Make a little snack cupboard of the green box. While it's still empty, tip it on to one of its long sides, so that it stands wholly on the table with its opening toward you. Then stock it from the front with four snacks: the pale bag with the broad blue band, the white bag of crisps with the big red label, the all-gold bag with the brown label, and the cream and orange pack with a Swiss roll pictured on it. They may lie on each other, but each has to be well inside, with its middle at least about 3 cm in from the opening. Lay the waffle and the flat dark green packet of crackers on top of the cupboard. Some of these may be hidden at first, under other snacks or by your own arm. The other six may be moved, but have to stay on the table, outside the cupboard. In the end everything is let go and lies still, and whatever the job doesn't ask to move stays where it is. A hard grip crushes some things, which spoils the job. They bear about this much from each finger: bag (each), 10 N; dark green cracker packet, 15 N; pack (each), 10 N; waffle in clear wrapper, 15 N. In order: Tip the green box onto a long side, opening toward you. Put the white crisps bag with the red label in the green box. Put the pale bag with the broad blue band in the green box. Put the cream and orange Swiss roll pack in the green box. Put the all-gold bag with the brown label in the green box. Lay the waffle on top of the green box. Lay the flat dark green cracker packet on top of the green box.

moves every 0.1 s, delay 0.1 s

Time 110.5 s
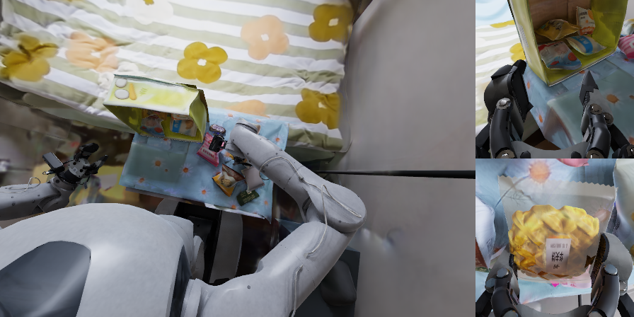C581 R502705286500600500535500594083e553611236 L366680285567499574574498433055e313602230

R485464508502498504500
R482451511502498505500
R477442515503497506500
R477440515503497505500
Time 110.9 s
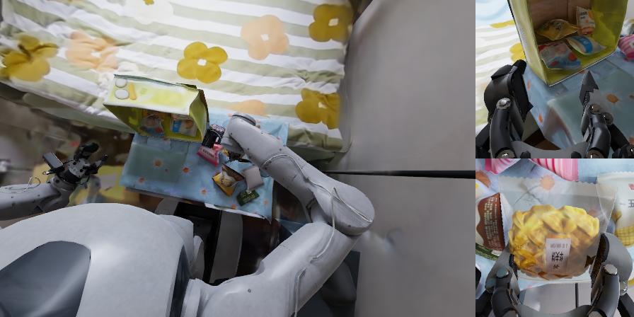C581 R494687288493600501532501595083e554605238 L366680285567499574574498433055e313602230

R476438515503497505500
R474438515503497506500e498470514
R470441517504497506500e494469518
R468444520504496505500
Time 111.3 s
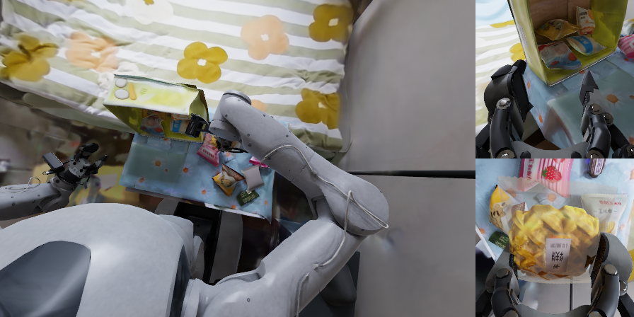C581 R485666293486599502529502596083e553597242 L366680285567499574574498433055e313602230

R458453523503496505500
R451461526503497505500
R444473526502497505500e463479534
R441482528502498504500e457479533
